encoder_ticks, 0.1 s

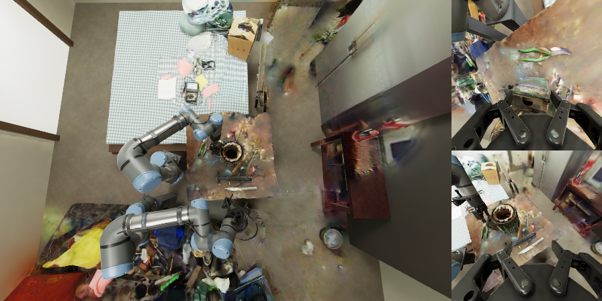R joints -60 -104 -75 -64 119 -45, 595 156 423, 9 61 -78, 99 -14 0, 87. L joints -27 -88 -115 -86 80 -118, 321 427 162, 1 -37 -93, -5 93 -37, 84. Camera 480 245 1391, -5 14 -99, 94 35 0
1367,861,1190,1320,3404,1536,87,1744,1046,738,1067,2955,701,84

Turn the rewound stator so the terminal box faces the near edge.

1367,861,1190,1320,3404,1536,88,1745,1055,729,1065,2949,692,83
